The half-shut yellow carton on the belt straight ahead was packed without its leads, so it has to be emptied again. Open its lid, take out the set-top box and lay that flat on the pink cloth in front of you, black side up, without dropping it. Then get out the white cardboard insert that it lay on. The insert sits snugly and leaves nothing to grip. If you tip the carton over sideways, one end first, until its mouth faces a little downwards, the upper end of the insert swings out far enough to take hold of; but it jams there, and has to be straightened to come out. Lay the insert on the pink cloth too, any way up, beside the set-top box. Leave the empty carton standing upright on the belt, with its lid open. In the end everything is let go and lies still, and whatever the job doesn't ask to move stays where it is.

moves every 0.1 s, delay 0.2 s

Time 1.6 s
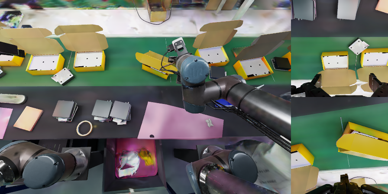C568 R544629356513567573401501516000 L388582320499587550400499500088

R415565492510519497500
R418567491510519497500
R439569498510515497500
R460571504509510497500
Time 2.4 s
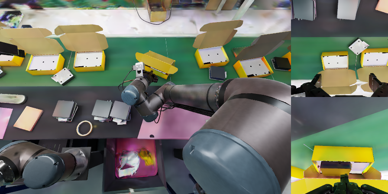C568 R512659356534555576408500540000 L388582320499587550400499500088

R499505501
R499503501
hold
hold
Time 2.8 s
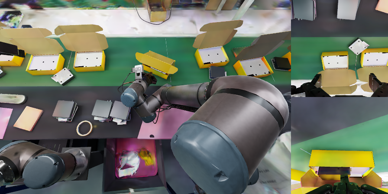C568 R511664356535553577409500541000 L388582320499587550400499500088

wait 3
R505503512500501500500
R511507524501502500500
R516511536502503499500
R520514544502504499500
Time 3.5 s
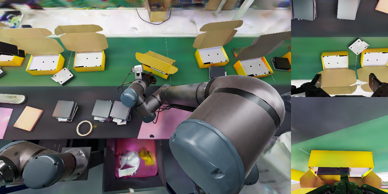C568 R510664357535553578409500541000 L388582320499587550400499500088

R520507545503504498500
R520500543504503498500
R517485535506502497500
R515473528508502496500
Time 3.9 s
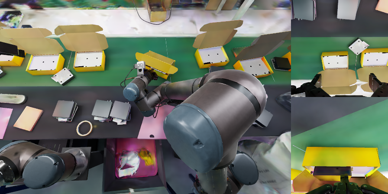C568 R514667367537551578410500543000 L388582320499587550400499500088

R514461525512501494500
R513452523515501493500
R516448529516501492500
R519446534515501492500
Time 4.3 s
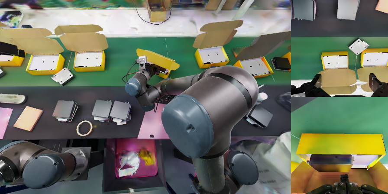C568 R518661374540544580410500544000 L388582320499587550400499500088

R525453544510501494500
R530461552506500497500
R534477561498500501500
R537490567491500505500
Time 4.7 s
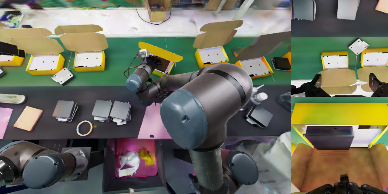C568 R521649382543532585411500545000 L388582320499587550400499500088

R538502570483500509500 L520513515502511501460
R539508571476500513500 L540525530504523502460
R539516570469501517500 L559537545506534503460
R539522568465501519500 L572545554507541504490
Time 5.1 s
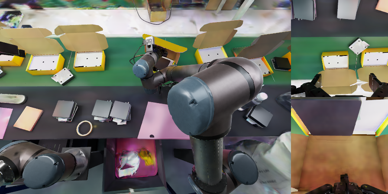C568 R529646398542538583411501545000 L389582321500587550400499502088

R536529561466501518500 L578549558508544505460
R533534555469501517500 L581552560508546505460
R529539548474501515500 L582553560508547505460
R527544544477501513500 L583553560508547505460
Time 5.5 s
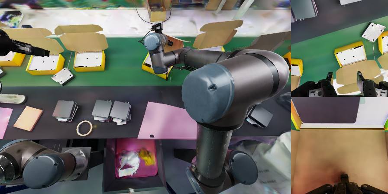C568 R538651415535564569410501544000 L404592334514584552406495533048

R515524511484501509500 L583553560509547505462
R504500480489500506500 L583553560509547505476
R494478450494502505500 L583554560509547505490
R488462431497504505500 L583553561509548504493
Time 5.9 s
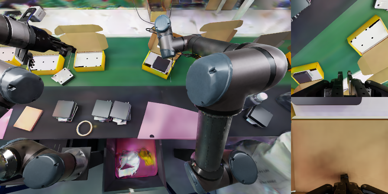C568 R543660425528579554411500545000 L424605349530582549426488566009

R487464425499514513500 L583553561509548504500
R489472424500524521500 L583553561509548504500
R494486435501533528500 L582553561509548504500
R497497445501539533500 L582553561509547505500
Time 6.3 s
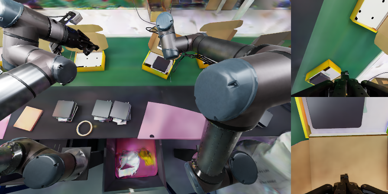C568 R541653411525583550413497549000 L444617364545580540458480588000

R500505454501542536500 L582554561508547505500
R503509461501544537500 L582554560508547505500
R503512464501545538500 L583556556508545504500
R504512465500545539500 L585557553507543504500
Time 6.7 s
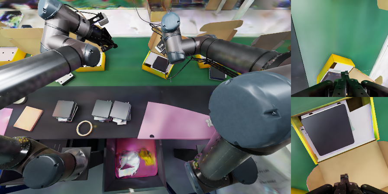C568 R540651397517588544434477572000 L463630379555580525496473596000

R504512467501545539500 L581556541506535503500
R504512467501545539500 L578555530505528502500
R504513467501545539500 L573553516503519501500
R503513468501545539500 L570552506502512501500
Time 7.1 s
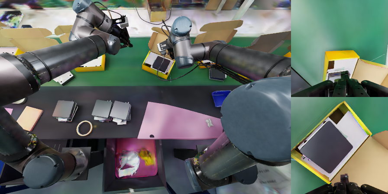C568 R541655388504591540475462589000 L483643392558581510530467590000

R503519471500540534500 L568551498501507501500
R503524475500535530500 L567550494501503500500
R502520482500525521500 L551538494
R502514488500516514500 L535526495
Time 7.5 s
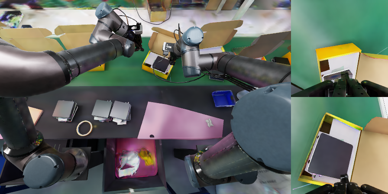C568 R542659381490590542521461590000 L500655395558581504542466584000

R501508493500509508500 L520515497
R501504497500504504500 L510508499
R501502498 L504504500
hold
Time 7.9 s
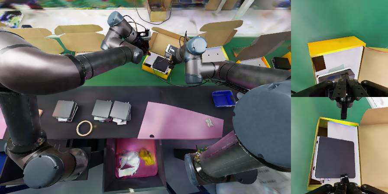C568 R542662378484589544541465584000 L510663393558581504542466584000

L498498501
L497497501
L496497501
L496498500
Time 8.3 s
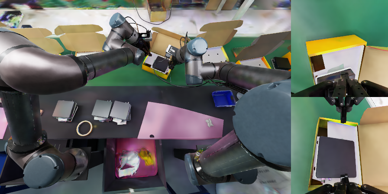C568 R542663377484588544542466584000 L512664393558581504542465584000

L497497500
L499497500
L500497500
hold
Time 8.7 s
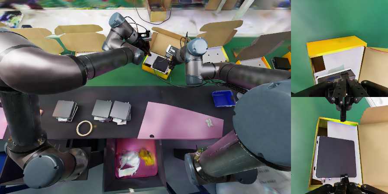C568 R542663377484588544542466584000 L511664394558581504542466584000

hold
hold
hold
hold
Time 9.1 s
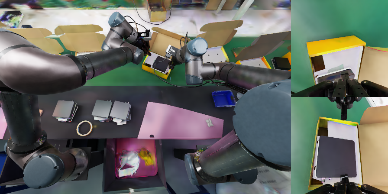C568 R542663377484588544542466584000 L511663394558581504542465584000

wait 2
R503500499491501497500 L511501492499500499500
R506500497483503495500 L522500485498500497500
R509500495475504492500 L521500486498500497500
R510499494469504490500 L517500489
R508511494475503492500 L510512493
R506524495482502494500 L505525496
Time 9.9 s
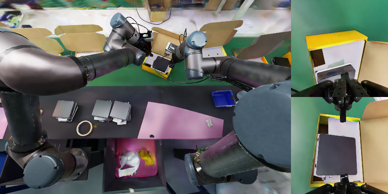C568 R543663377487592537542472586000 L514663392559580504541466584000

R504532496490501497500 L502534498
R502538498495501499500 L501539499
R500533499 L501534499
R499527500 L501527499
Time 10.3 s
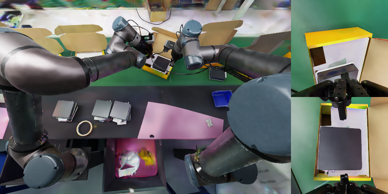C568 R545666376494598518543486589000 L516667390561580503541465584000

R496518501 L504518497
R493511502 L507510496
R491506503 L509506495
R490504504 L510504494
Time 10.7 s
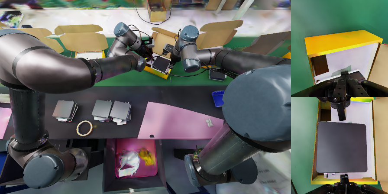C568 R545673376494598517543487589000 L517673390561579503541465584000

R492501504 L508501495
R494499502 L505499497
R495488502 L505489496
R495478501 L505479496
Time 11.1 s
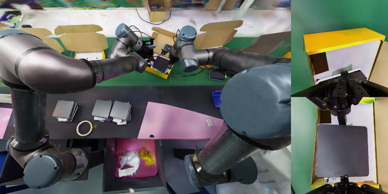C568 R544673377495598517544487589000 L518674389560580503541465585000

R495465501 L505465496
R495453502 L506452497
R495461501 L506459497
R495471501 L506470497
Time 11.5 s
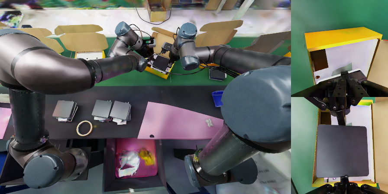C568 R543669377495599516544488589000 L518670389560580503540466585000

R495483501 L506481496
R495491501 L506489496
R495495501 L505493496
R495496501 L506495496
